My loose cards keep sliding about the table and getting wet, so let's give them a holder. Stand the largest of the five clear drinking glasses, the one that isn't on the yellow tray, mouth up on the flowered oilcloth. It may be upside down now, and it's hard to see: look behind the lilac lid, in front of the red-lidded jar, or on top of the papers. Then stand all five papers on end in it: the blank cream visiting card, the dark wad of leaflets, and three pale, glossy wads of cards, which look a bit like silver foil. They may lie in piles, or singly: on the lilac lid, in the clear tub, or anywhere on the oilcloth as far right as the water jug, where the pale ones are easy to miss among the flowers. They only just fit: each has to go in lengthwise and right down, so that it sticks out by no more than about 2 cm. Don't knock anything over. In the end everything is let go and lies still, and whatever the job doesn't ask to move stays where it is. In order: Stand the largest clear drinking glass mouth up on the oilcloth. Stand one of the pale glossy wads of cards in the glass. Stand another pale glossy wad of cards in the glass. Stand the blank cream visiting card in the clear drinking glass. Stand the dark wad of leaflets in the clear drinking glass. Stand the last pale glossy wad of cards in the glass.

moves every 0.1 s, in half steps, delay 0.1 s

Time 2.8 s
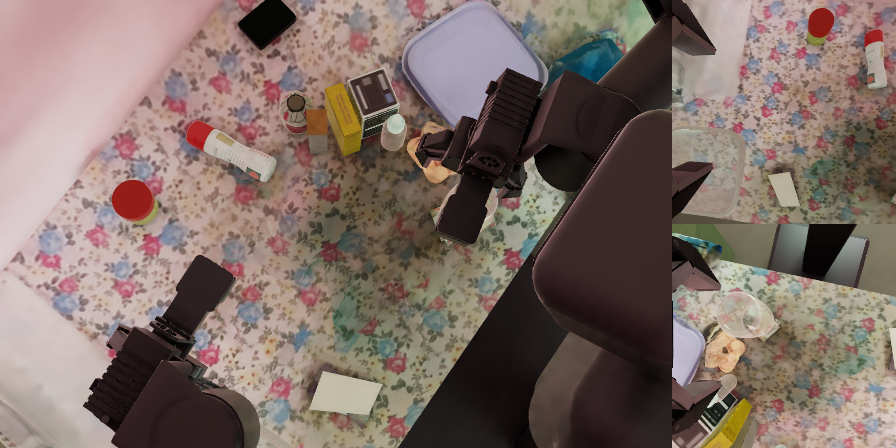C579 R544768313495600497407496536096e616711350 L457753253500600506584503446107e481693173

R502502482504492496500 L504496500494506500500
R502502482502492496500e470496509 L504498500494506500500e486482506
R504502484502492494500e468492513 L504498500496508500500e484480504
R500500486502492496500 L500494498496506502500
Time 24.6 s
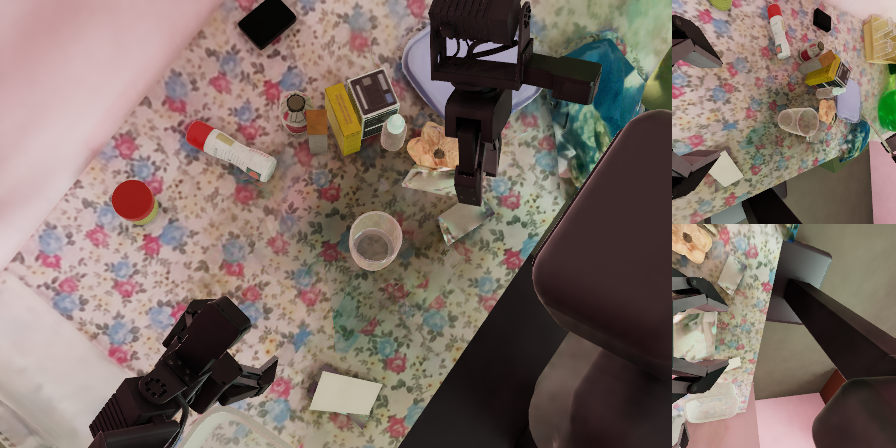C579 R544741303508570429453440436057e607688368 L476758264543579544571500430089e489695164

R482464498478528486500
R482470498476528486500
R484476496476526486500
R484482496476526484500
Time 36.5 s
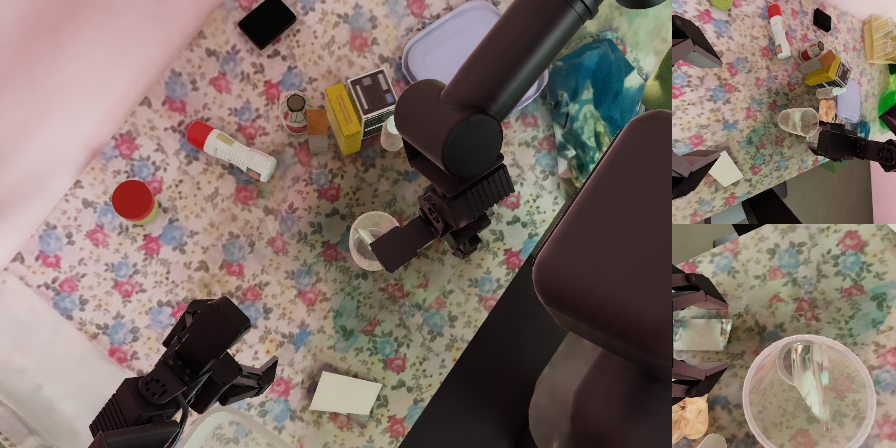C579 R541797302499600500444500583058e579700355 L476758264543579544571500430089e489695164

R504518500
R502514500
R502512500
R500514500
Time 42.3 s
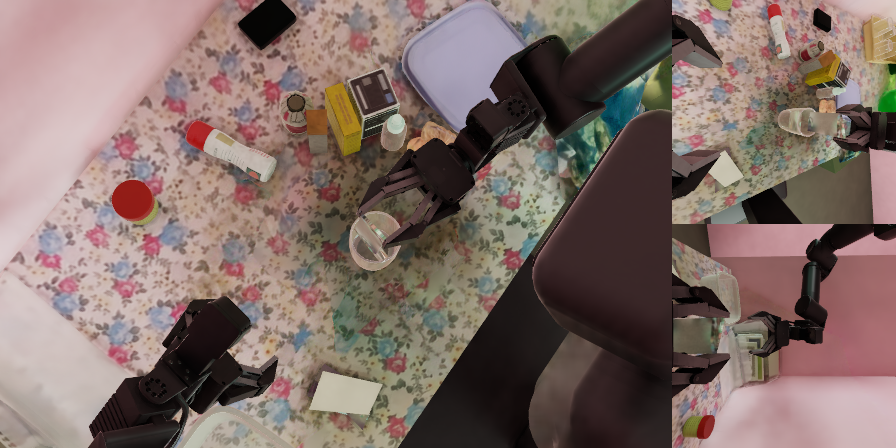C579 R513751293422491438438500578043e613709353 L476758264543579544571500430089e489695164

R500500500500500500504
R500508498498500500500
R500516498496500498490
R502516496
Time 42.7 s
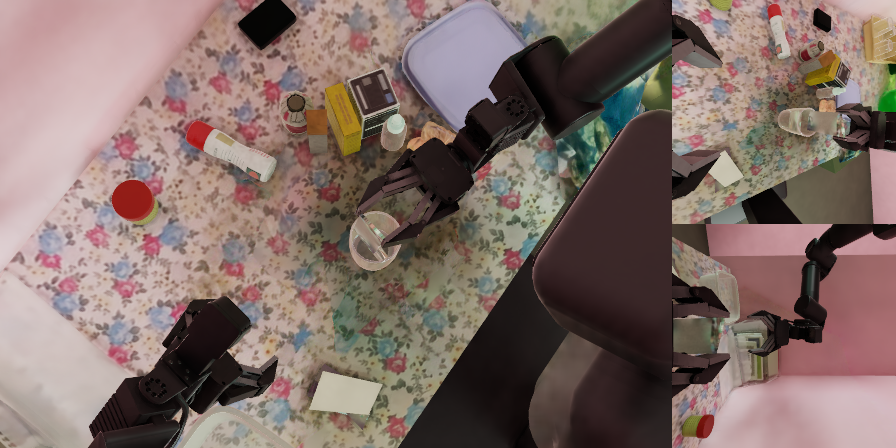C579 R513752294422491438438501578043e613710352 L476758264543579544571500430089e489695164

R502516496500500498504
R502516498
R504514498500500500490
R504514498
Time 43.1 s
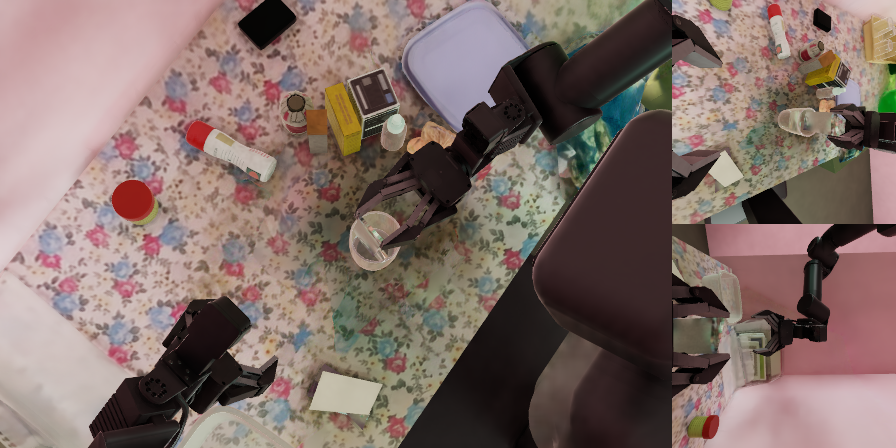C579 R513754293422491438438501579043e612711351 L476758264543579544571500430089e489695164

R502516496500498500504
R500512498
R500506500500500498490
hold
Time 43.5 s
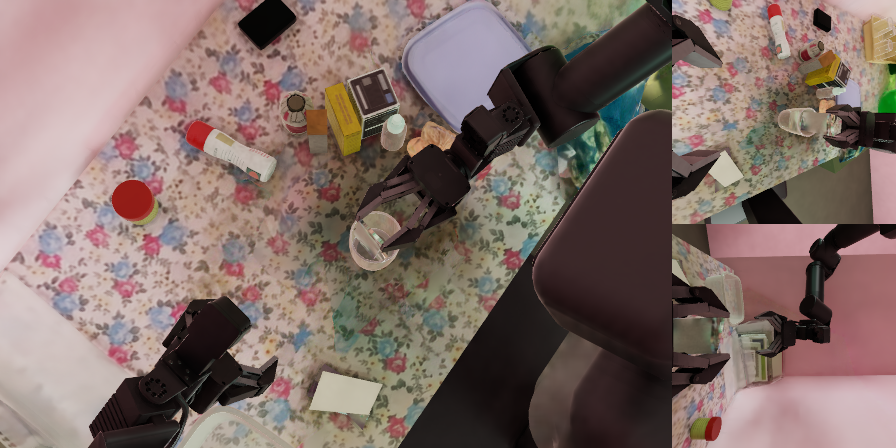C579 R513756293422491438437501578043e611712350 L476758264543579544571500430089e489695164

R502500500500500500504
R502502502
R502502502500500500490
hold
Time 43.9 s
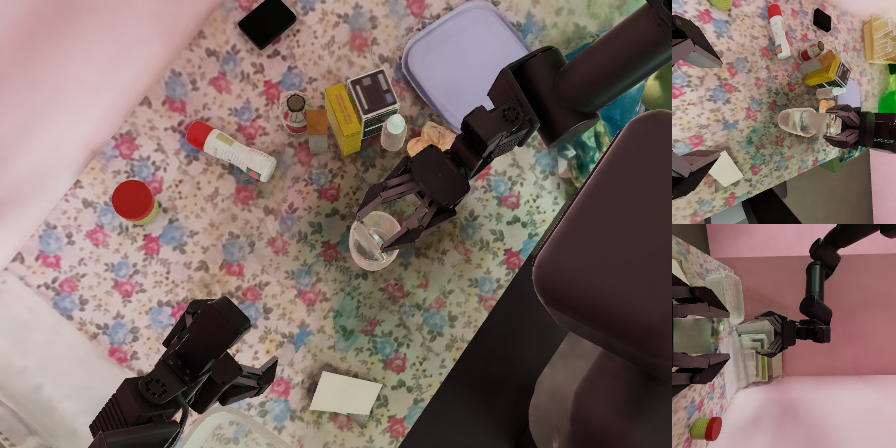C579 R513756293422491438437501578043e611712350 L476758264543579544571500430089e489695164

R502502500500500500504
hold
R500500500500500500490
hold
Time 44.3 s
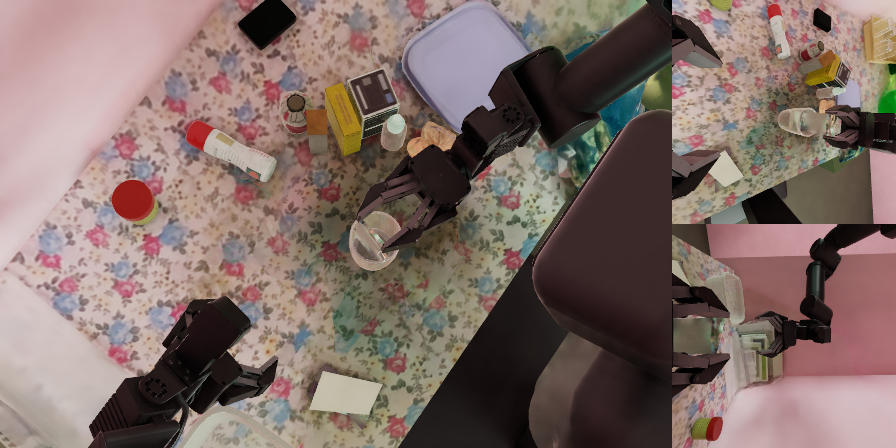C579 R513756293422491438437501578043e611712350 L476758264543579544571500430089e489695164

R500498500500500500504
R500506500
R500512500500500500490
R498512500
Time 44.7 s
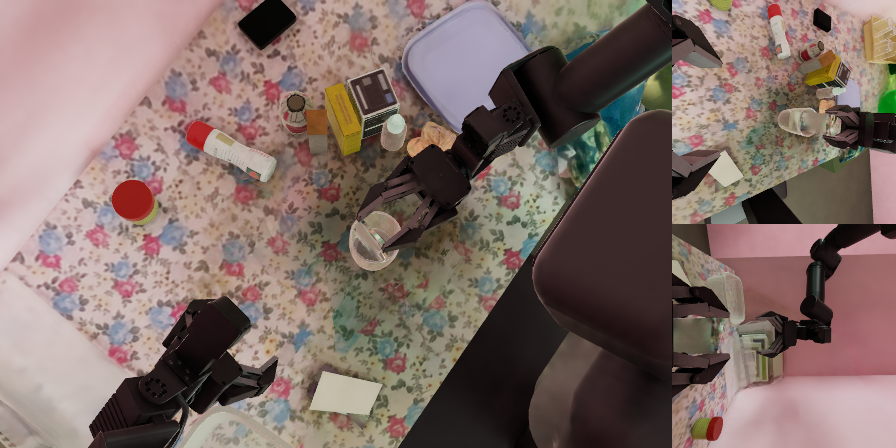C579 R513757293422491438437501578043e611713349 L476758264543579544571500430089e489695164

R498510498500500500504
R498512500
R500512498500500500490
R502512500
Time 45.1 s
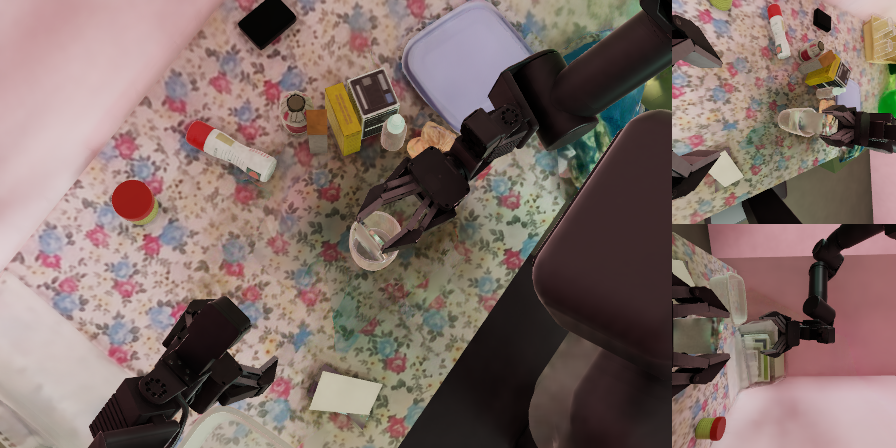C579 R513759293422491438437501578043e610714347 L476758264543579544571500430089e489695164

R504514502498500500504
R502512502
R502512502500502500490
R502512502
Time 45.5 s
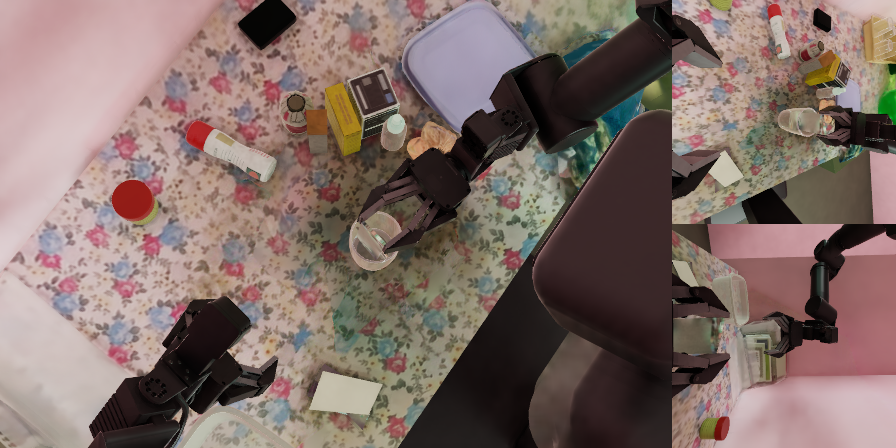C579 R514762294422491438438501578043e609716346 L476758264543579544571500430089e489695164

R502510502500500500504
R504510502
R504512504500500500490
R504512502
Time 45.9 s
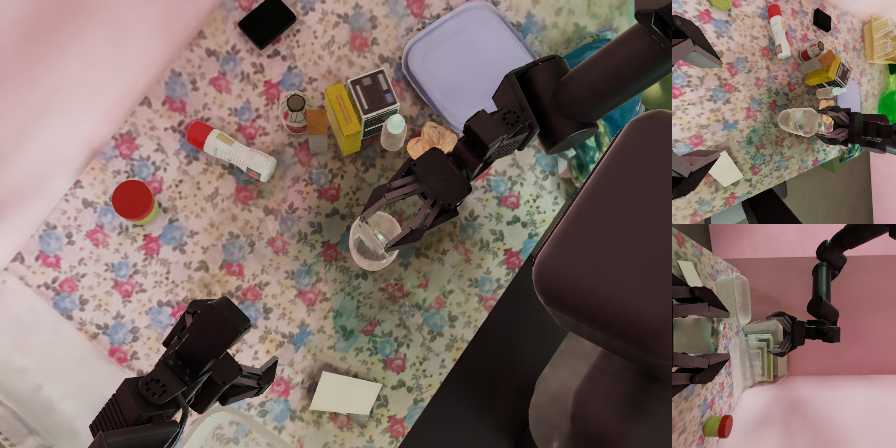C579 R515764294422491438437501578043e609717344 L476758264543579544571500430089e489695164

R502512502500500500504
R502512502
R502510502500502500490
R502510502
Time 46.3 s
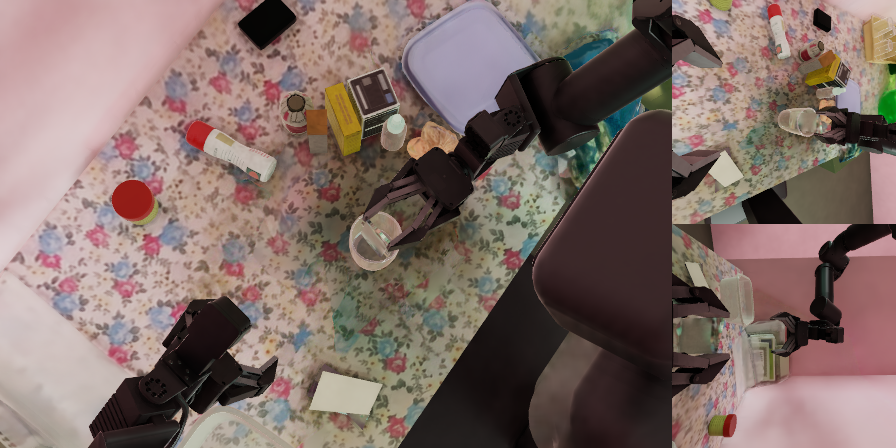C579 R516766295422491438438501578043e609718343 L476758264543579544571500430089e489695164

R504512502498500500504
R502512502
R502512502500500498490
R502512502
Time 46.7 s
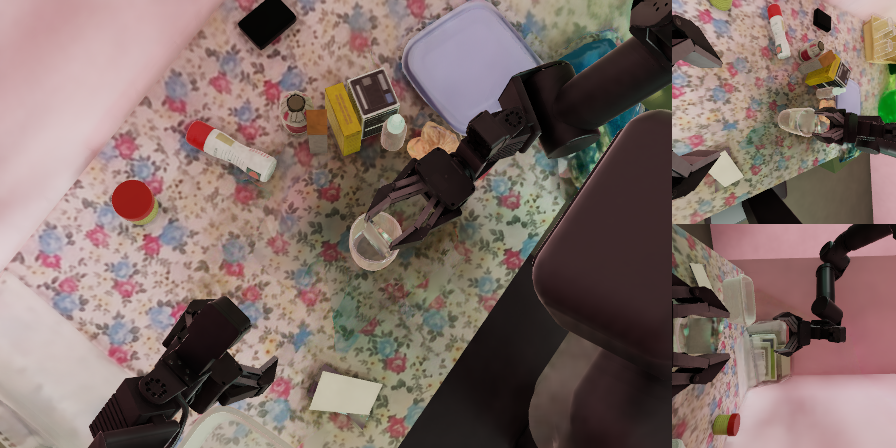C579 R516769296422491438437502578043e608719341 L476758264543579544571500430089e489695164

R504512502500500500504
R502506500
R498502500500500500490
hold
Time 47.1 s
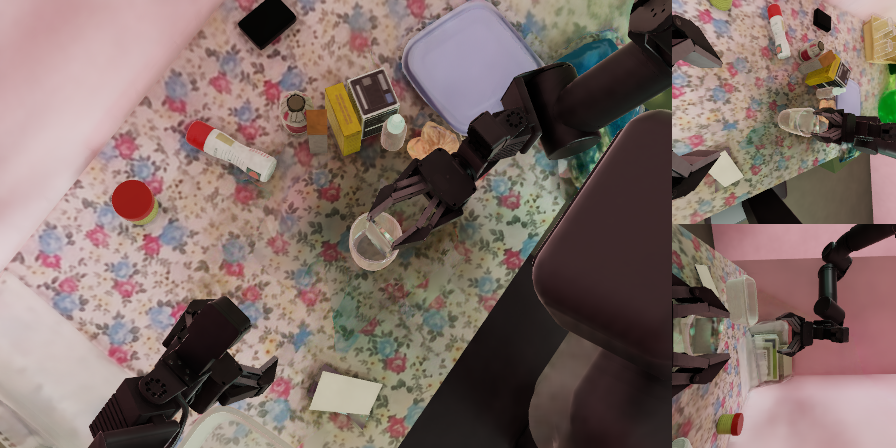C579 R517770296422491438437502578043e608720340 L476758264543579544571500430089e489695164

R498500500500502500504
R498498500500502500514 L502506508494484498485
R498498498500500500513 L504514518490468496485
R514476512500500500510 L512512522490470494489
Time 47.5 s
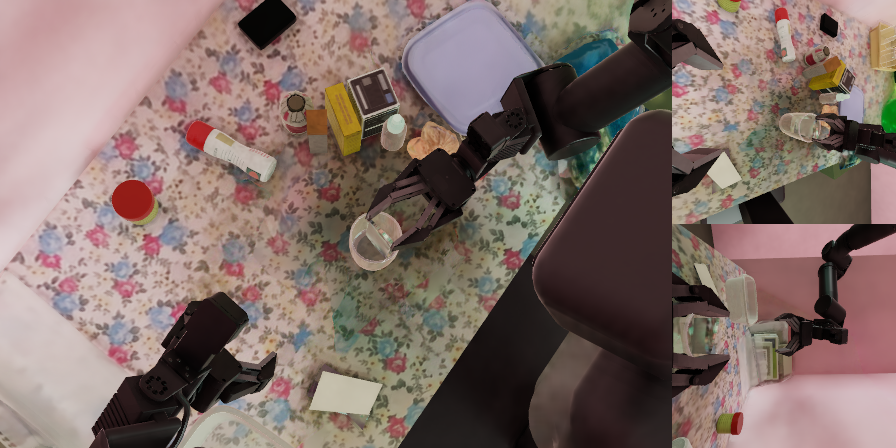C579 R517770296422491438438502578053e609718342 L476760265538581545579497439077e489696165

R530454525 L512510520490476496500
R539446533 L508508520492478498500
R545458535508500492516 L510510520492476496500
R551466539514500484516 L510512520492474496500
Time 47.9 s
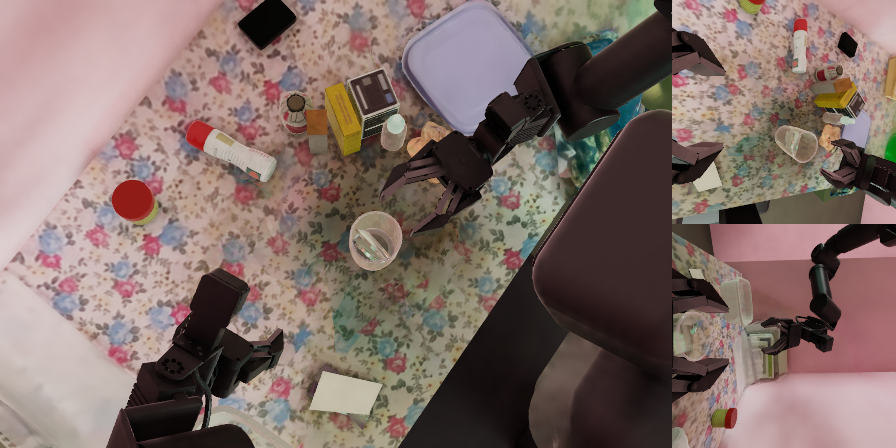C579 R523762301422494438438502578059e617710350 L477762268532583545589491455075e491700168

R545472539512500486511 L508508520494478496500
R547482537516498482500 L508508520492474496500
R553492539520498476500 L506510522488466496500
R557492551524500474500e569408531 L514510526488464494500
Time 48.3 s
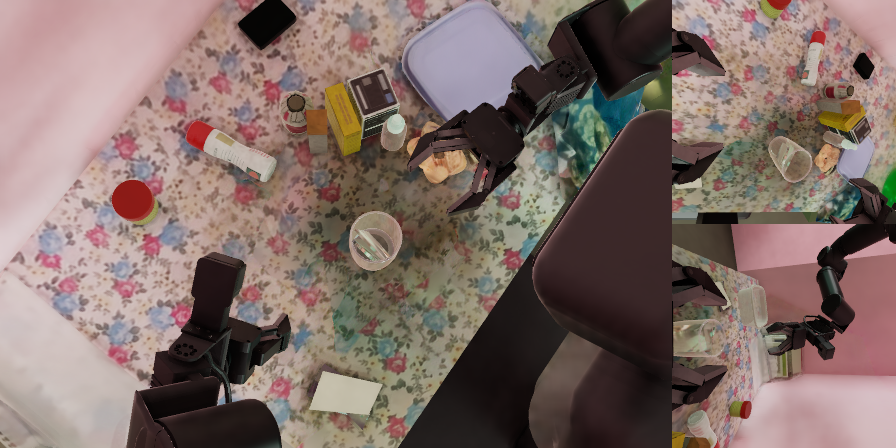C579 R534759309423513438437502578070e628695359 L478766271524586544596486476075e493707173

R555492545524502474500e564412519 L514510526490466494500
R555490545524502474500 L514512520490466496500
R557492545524500474500 L512512516488464496500
R553490549524500476500 L514514512488464494500
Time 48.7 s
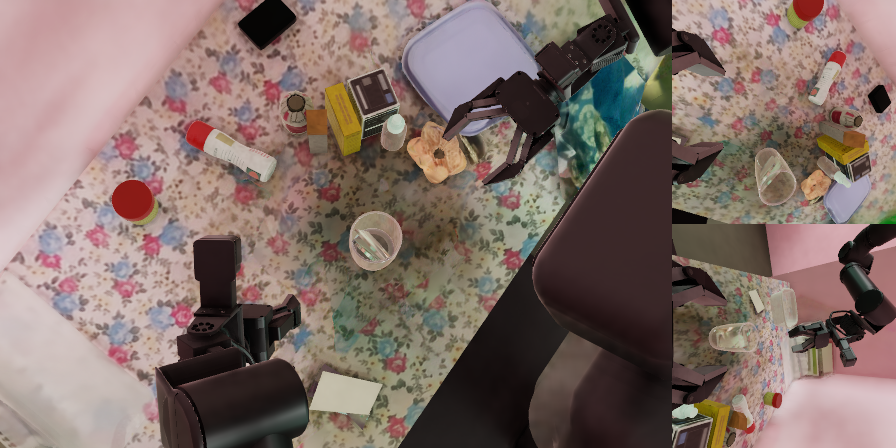C579 R545759318428538442438502578070e640677363 L480769274515590541598482503075e497715182

R553490547524500476500 L516514510490464494500
R553492547524500476500 L502514496484458496500e464480515
R553490547524500474500 L502512490480452496500e478492518
R553492547524500474500 L506510482478446494500e504512522
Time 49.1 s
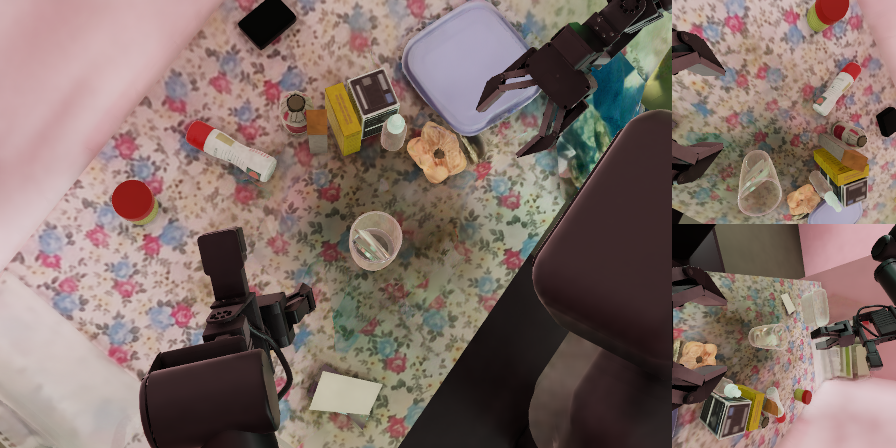C579 R557758327438560450438502578070e647662362 L483773275510592538596481520075e497717186

R551490547526500476500 L510510480478440492500e520518514
R531492527516500486500 L513512470476438490500e524514496
R506492510 L517518458474436490500e526508478
L521524444474438488500e527502459
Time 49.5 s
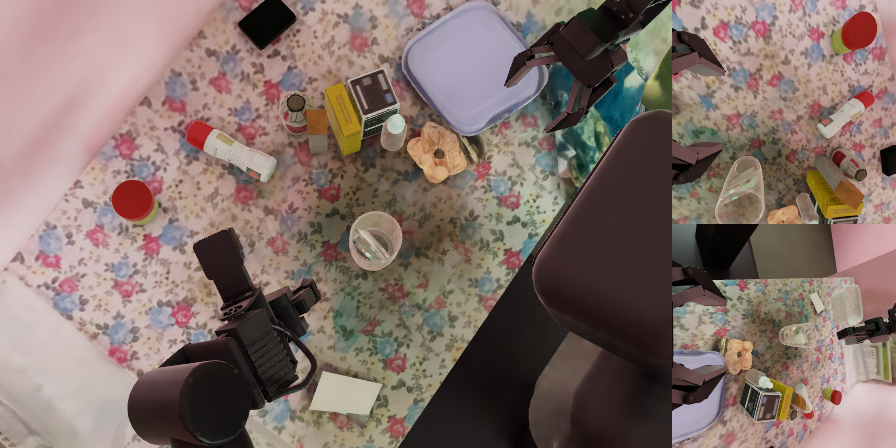C579 R564757333446572457438501578070e651654360 L484773274502594533586482548075e499718185

L527532433474446488500
L529532437480460492500
L527522449486466494500
L525520448486464494500e523488454
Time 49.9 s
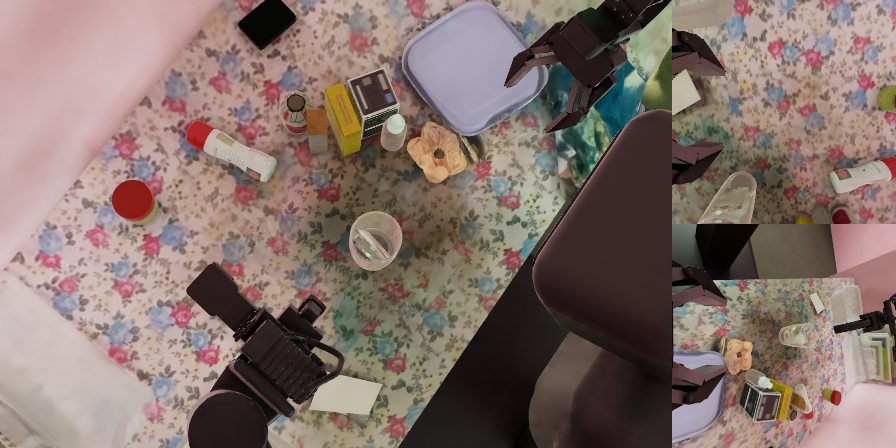C579 R564757333446572457438500578070e651654360 L488778263498598519563487576075e506718178

L525520448484464494500e517484454
L527520443484466494500
L529520449486464494500
L527524449486464494500
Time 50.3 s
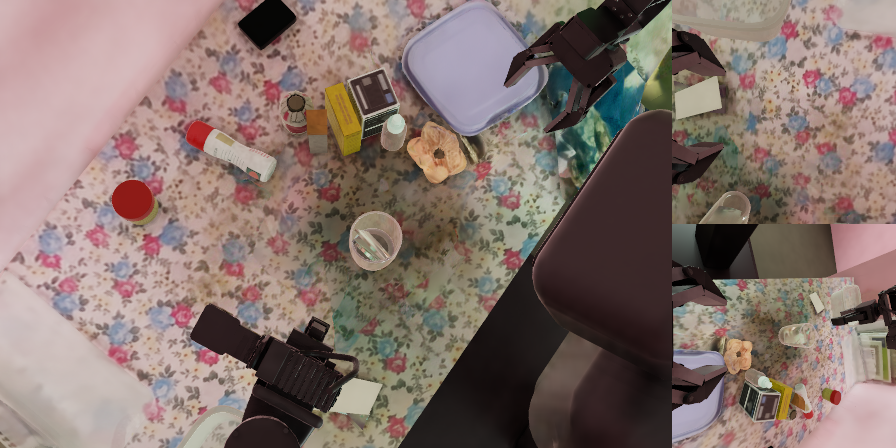C579 R564757333446572457438500578070e651653360 L492782253498600508540494591075e510716170

L525526456488468494500e513484470
L517518468492478496500e492478474
L510520480494492498500
L508524492
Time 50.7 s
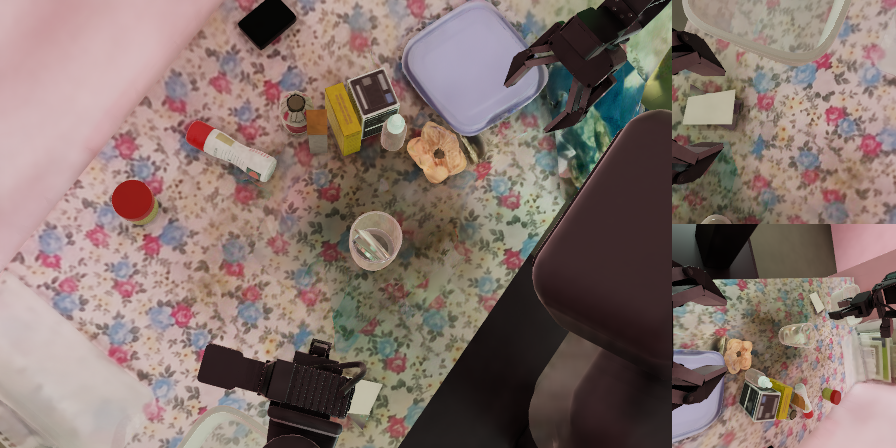C579 R564757333446572457438500578070e651653360 L495786247500600502525498597075e513715166

L504526494498496500500
L502522496e484492498
L504520496e478488496
L500516492496500500500
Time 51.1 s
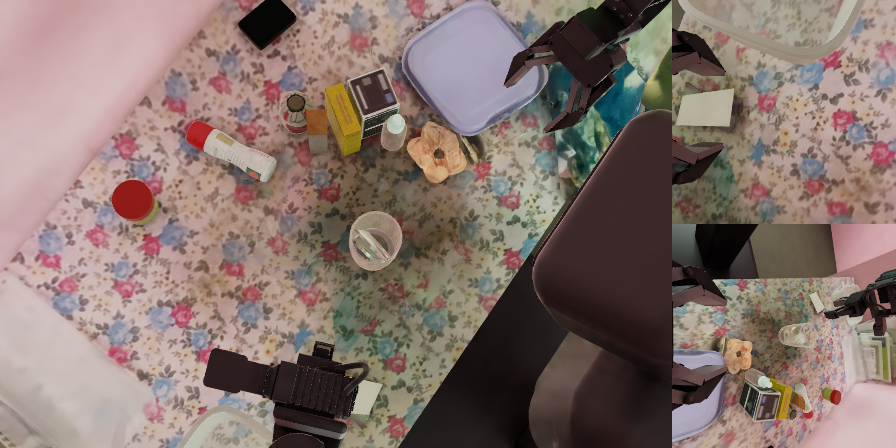C579 R564757333446572457438500578070e651653360 L496790246500600501523499597075e513715166

L500514494
L500516496498496500500
L500512498
L502506500e486492498
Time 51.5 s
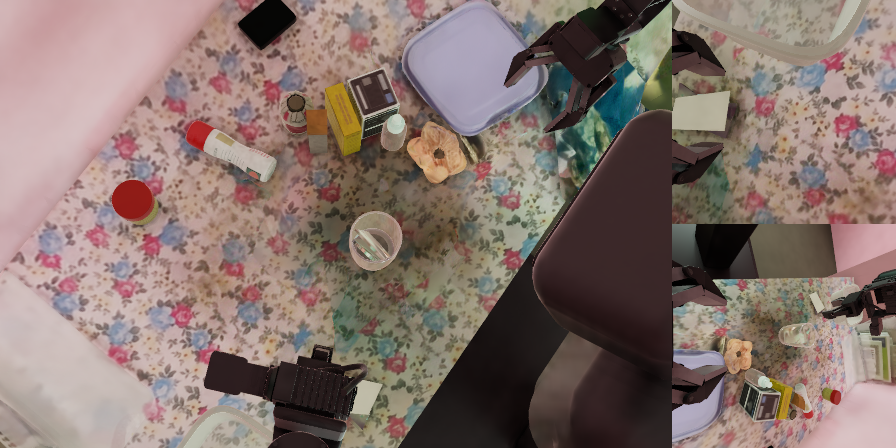C579 R564757333446572457438500578070e651653360 L496793246500600500521500598075e511714166

Le484490496
hold
hold
hold
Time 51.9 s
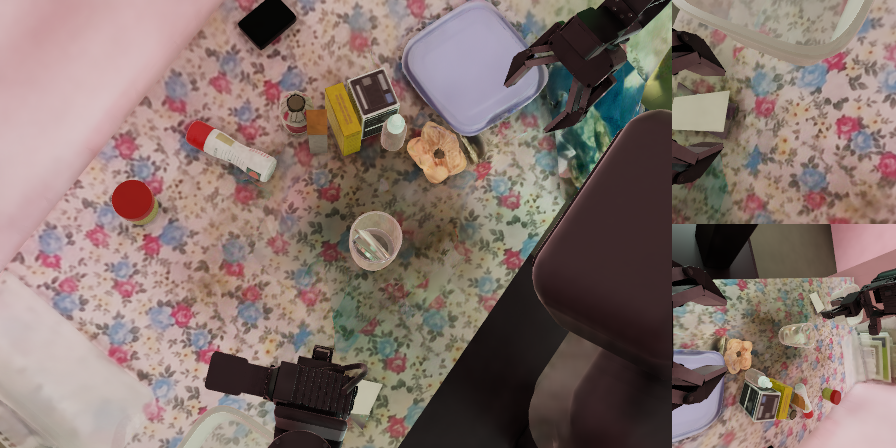C579 R564757333446572457438500578070e651653360 L496793246500600500521500598075e510714166

hold
L502510500500496500492
L502518500500492500492
L504522500500492498494
L504518500500492498500
L502512500
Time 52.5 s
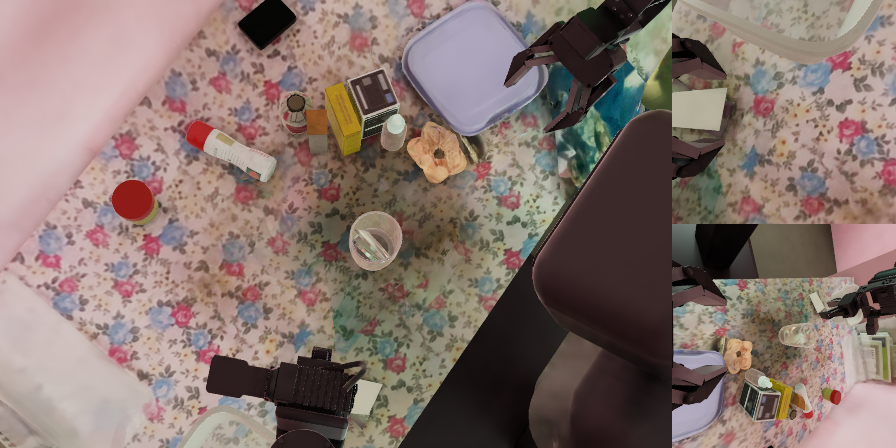C579 R564757333446572457438500578070e651653360 L496796246501600500516500599068e511714167

L502512498e488494500
L500516498e484494502
L498516496
L498510498500500500479
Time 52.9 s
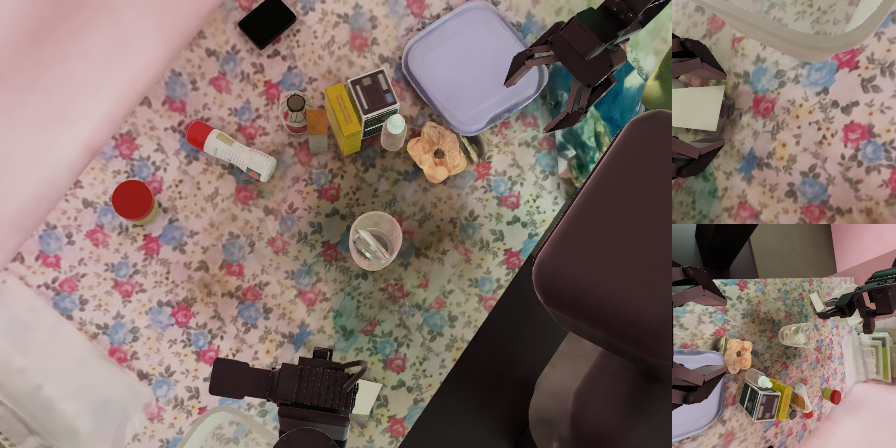C579 R564757333446572457438500578070e651653360 L497799246501600500515500599068e510714167

L498504500500500500479
L498502498498500502485
L498502498498500502494
L500502498500500500494
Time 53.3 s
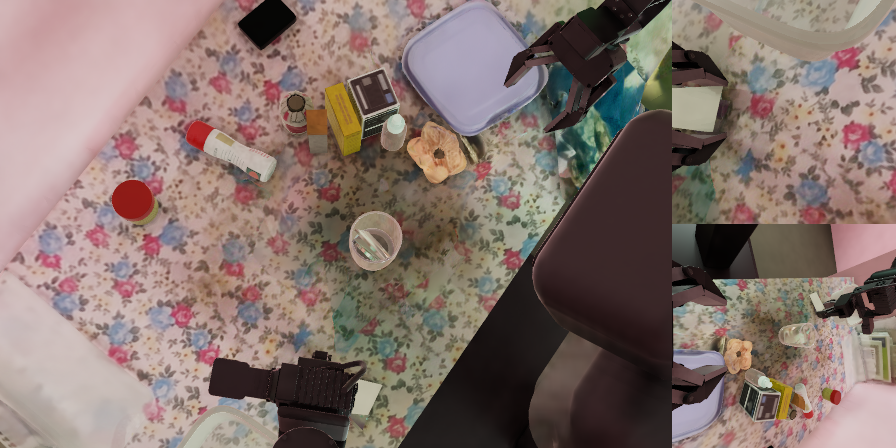C579 R564757333446572457438500578070e651653360 L496799246500600500515500599053e510714167

L500502498500500500494
L500502498500500500504
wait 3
L500458508502508504500
L498416520504516506500
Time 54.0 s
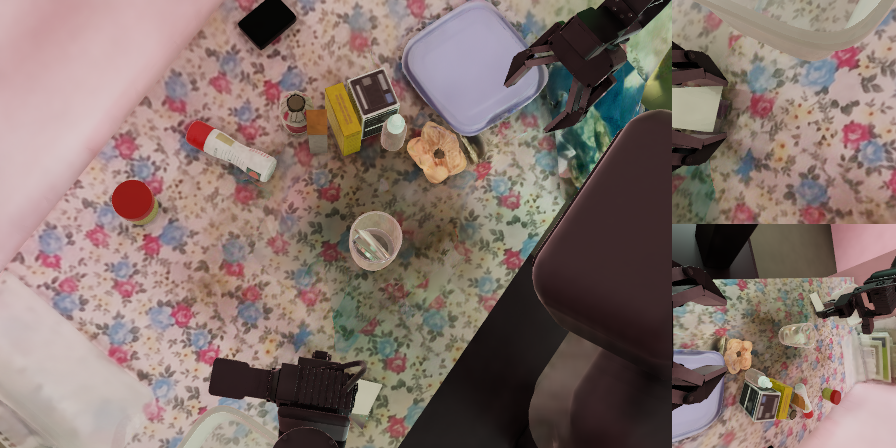C579 R564757333446572457438500578070e651653360 L497797246500600500517500599053e509713167

L499414540512526510500
L493436550516532514500
L497448552514536514500
L497450554514536514500e460486515
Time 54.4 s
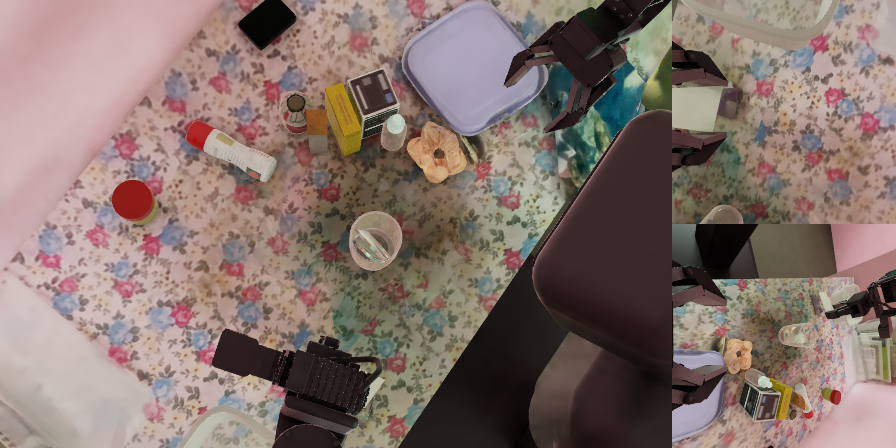C579 R564757333446572457438500578070e651653360 L497784254493599509537494593053e504711167

L495450554516536514500e460484515
L493448552516538516500
L495448552516536516500
L497448554514536516500
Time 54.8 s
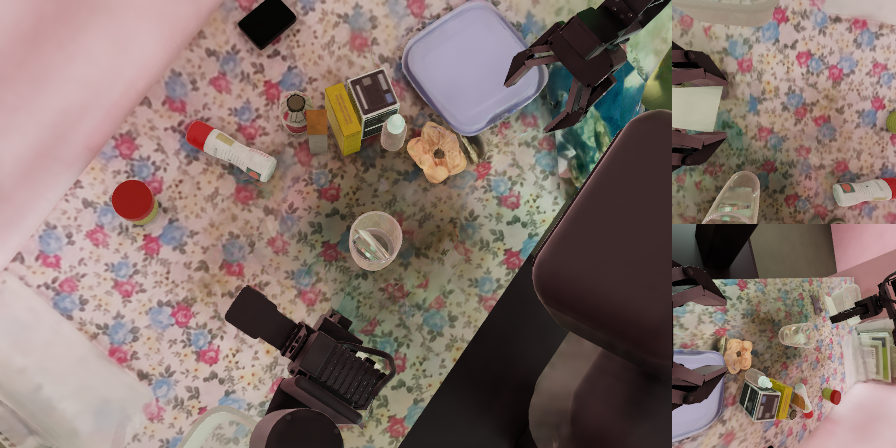C579 R564757333446572457438500578070e651653360 L496775264488597521560490579053e498709170

L497450552514536516500
L499448556516536514500
L499448554516536514500
L497446556516536514500
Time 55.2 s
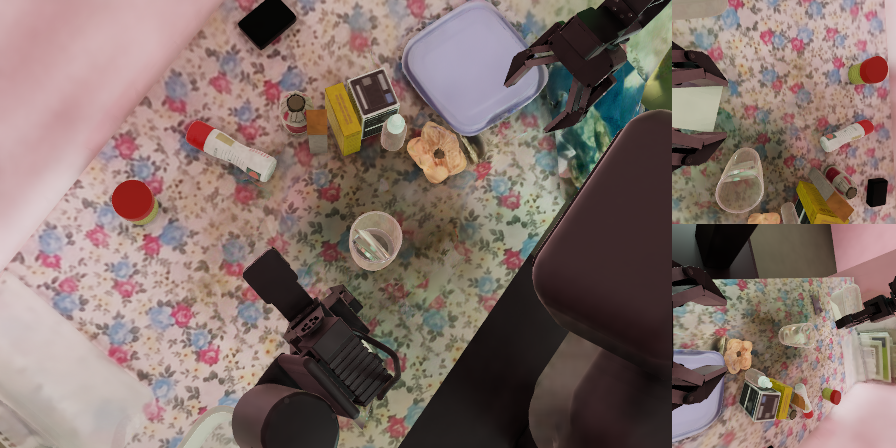C579 R564757333446572457438500578070e651653360 L496766273486593534579490560053e493708174

L499448554516536514500
L499448554516536514500
L503454548518536512500
L505456544522534510500
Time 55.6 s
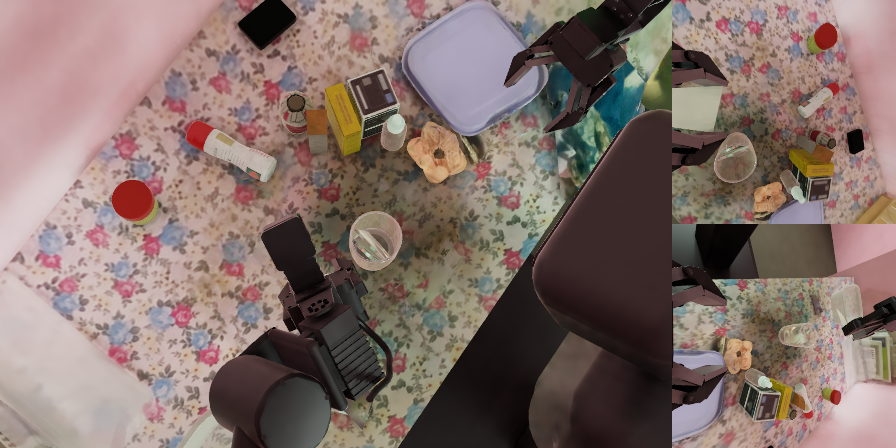C579 R563757333446572457438500578070e651653360 L497757283489587547593492537053e489706178

L509464536522534508500
L509468532522534506500
L512474526522532504500
L512478522524532502500
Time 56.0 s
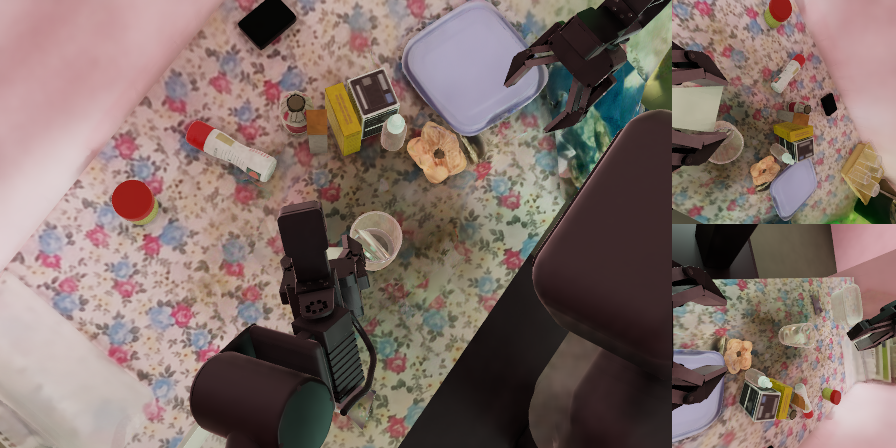C579 R563757333446572457438500578070e651653360 L499752290499578562599491512053e486703177

L518484518524532498500
L522490514524530498500
L524492512524530496500
L526496508522530494500
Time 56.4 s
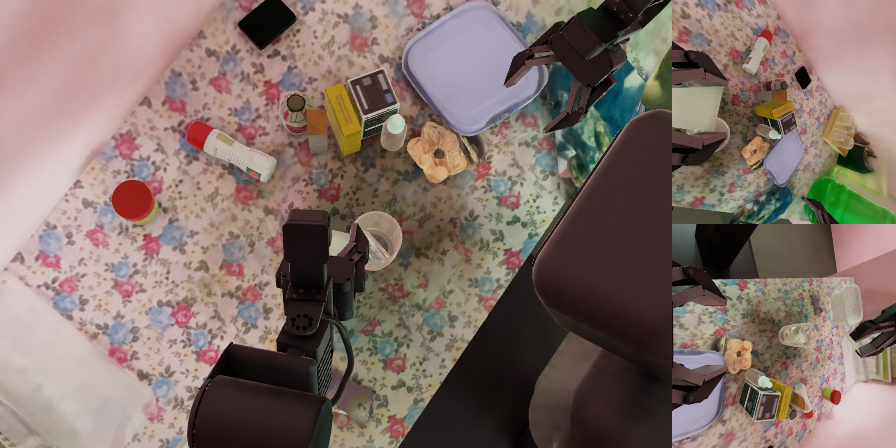C579 R563757333446572457438500578070e651653360 L503749294517565574599489487053e486699172

L520502506522528494500
L522502506524528492500
L524506504524528490500
L524506504524528490500
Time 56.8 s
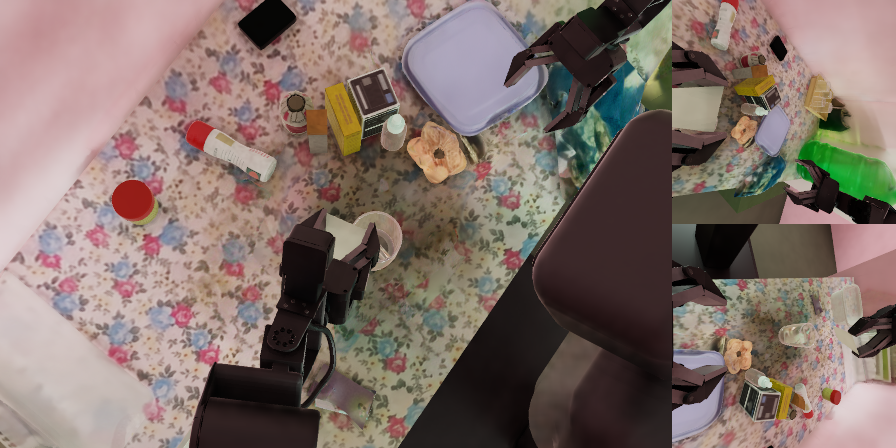C579 R563757333446572457438500578070e651653360 L508748295537550579593488464053e487698170

L524506506524528490500
L524504508524528490500
L522504508526526490500
L522502510526526490500
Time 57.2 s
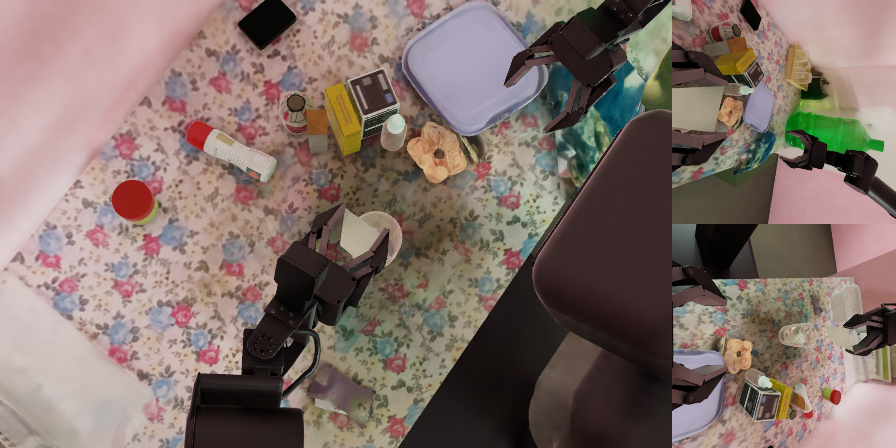C579 R563757333446572457438500578070e651653360 L513749296556532576582491443053e489703173

L522504508522526490500
L518502510520522492500e521542538
L512500510518516494500e521536534
L512496510516514492500
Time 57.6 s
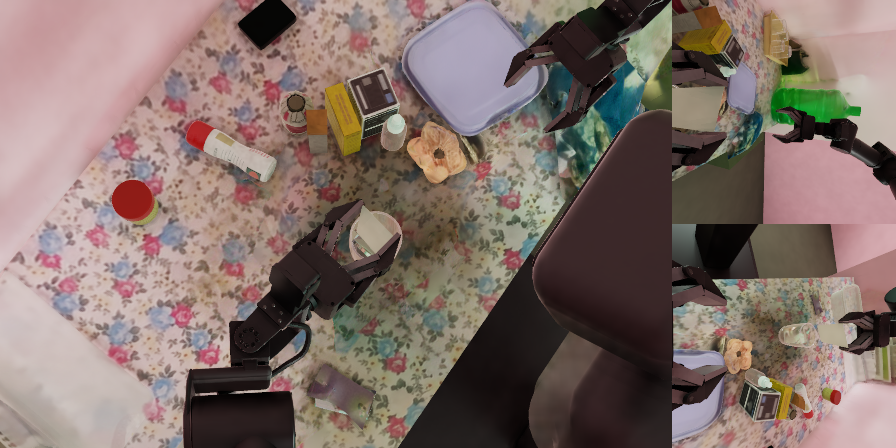C579 R563757333446572457438500578070e651653360 L517750297570518569571495429053e492710180

L512498510516516494500
L512496512518518494500
L508496510512512496500
L502496508
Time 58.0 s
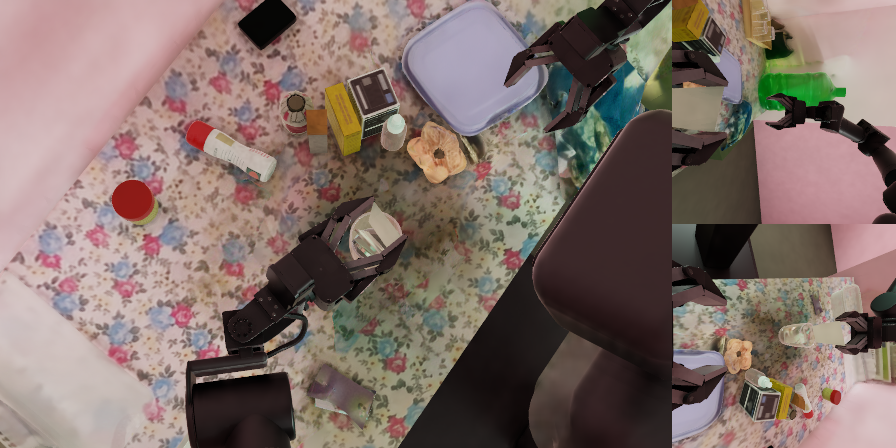C579 R563757333446572457438500578070e651653360 L519750297578509562562499422053e495715186

L498494504
L500494504
L500494504
L500494504
L500496502
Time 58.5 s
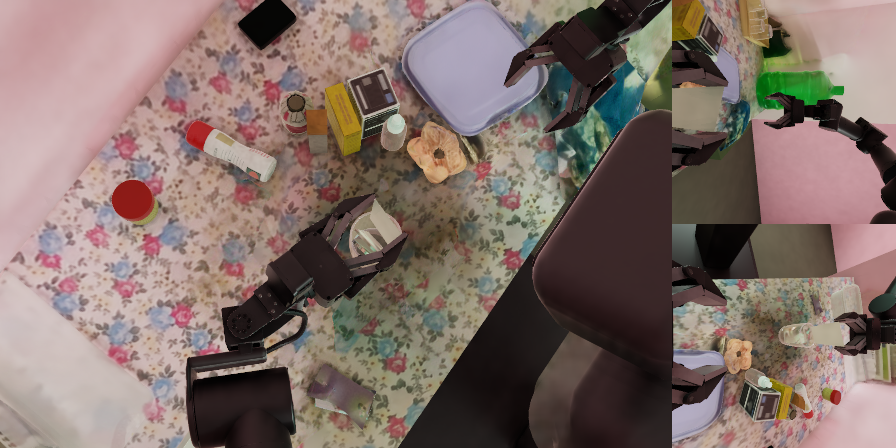C579 R563757333446572457438500578070e651653360 L519750298578508562562500422053e495716188

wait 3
L500514502498498498500
L498530504
L500552502
L504566500
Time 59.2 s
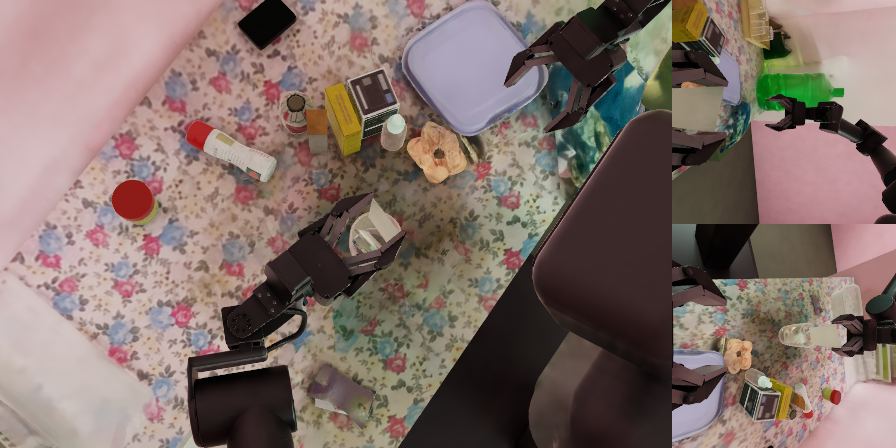C579 R563757333446572457438500578070e651653360 L519754299578508562563500422053e496717190

L504546498
L504538498
L502540498
L502544500
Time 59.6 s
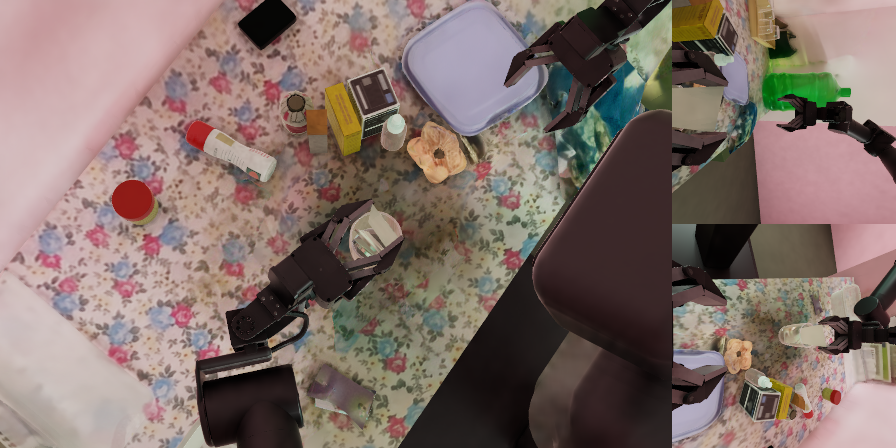C579 R563757333446572457438500578070e651653360 L519763299578508562563499422053e499720194

L502528500
L502524500
L502524498
L502524498
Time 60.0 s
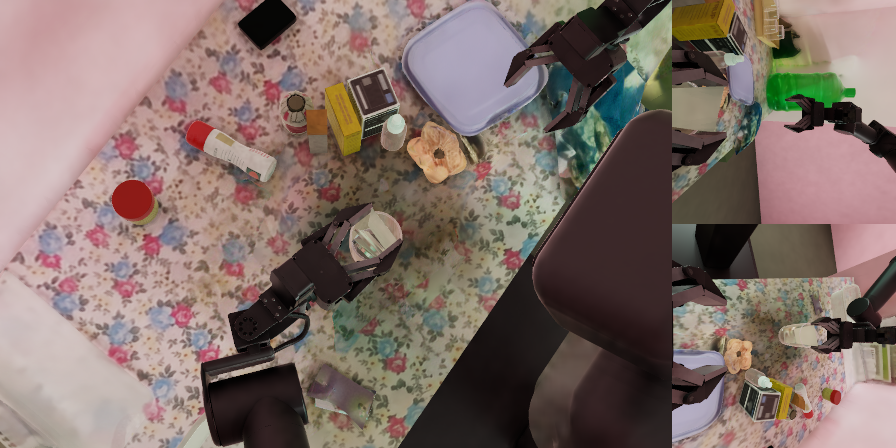C579 R563757333446572457438500578070e651653360 L519768299578508563563499422053e501722198

L502520498
L500514500
L498506496
L494500494
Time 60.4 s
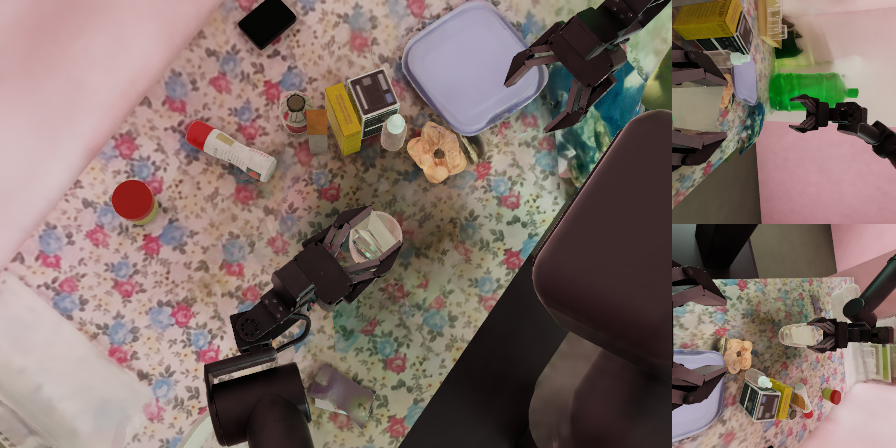C579 R563757333446572457438500578070e651653360 L519770299578508563563499422053e502723200

L492498490
L490498490
L492500494
L496500496
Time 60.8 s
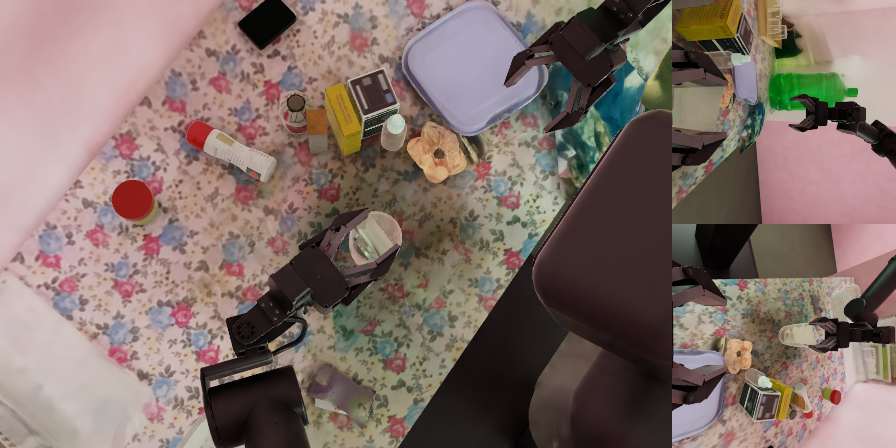C579 R563757333446572457438500578070e651653360 L518769297578508562563499422053e502723199

hold
hold
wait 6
L498502500500500496500
L496500498502500494500
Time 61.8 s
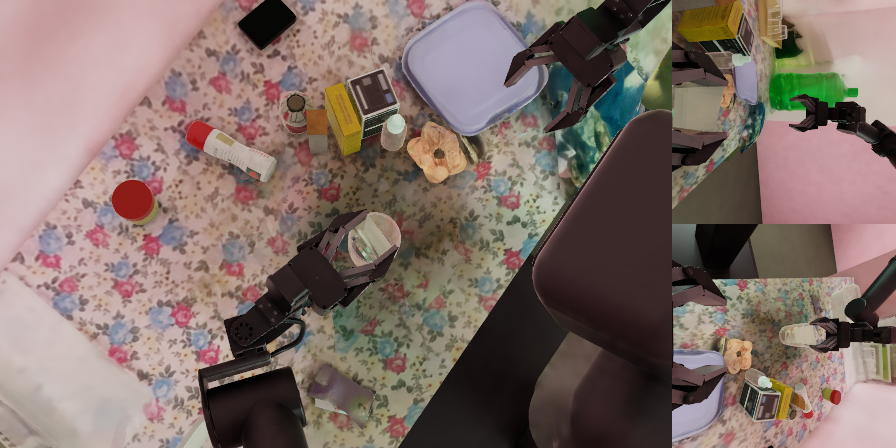C579 R563757333446572457438500578070e651653360 L518769297578507562563498422053e502723199

L498500500504500496514
L500500500502500498514
L502500500500500500511
hold
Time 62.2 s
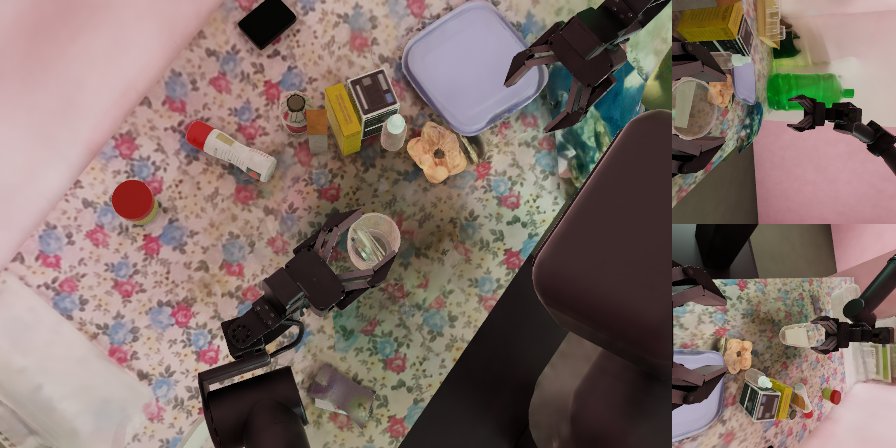C579 R563757333446572457438500578070e651653360 L517769297578505563563498422066e502723200

hold
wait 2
L476466482496498500500
L451430465494496498500
L441444465484486500505
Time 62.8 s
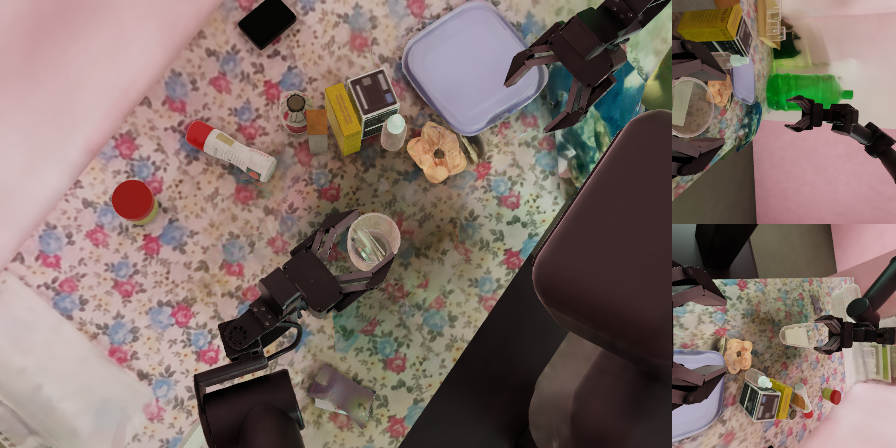C579 R563757333446572457438500578070e651653360 L513763294577506563564495423066e499720194

L452478477474478500505
L464500483470476501500
L468508487470474501500
L472510491472476499500
